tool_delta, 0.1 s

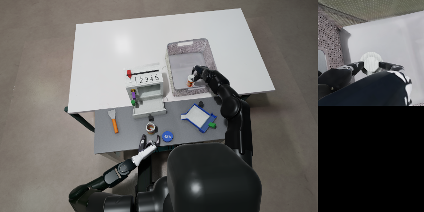R 184 951 611, -47 88 5, 7 -2 100, 25, tips -15 82 173, -17 132 182, -23 96 122, -42 99 120, -60 102 115. L -66 1001 261, 3 15 99, 100 0 -3, 68, tips -4 82 171, -7 164 179, 4 105 117, 24 109 118, 42 111 116. Camera 1043, -2 91 40, 100 2 0

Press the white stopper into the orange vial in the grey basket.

R498498502501499500475t500500500i500500500 L499500501501500501506t500501500i500499500
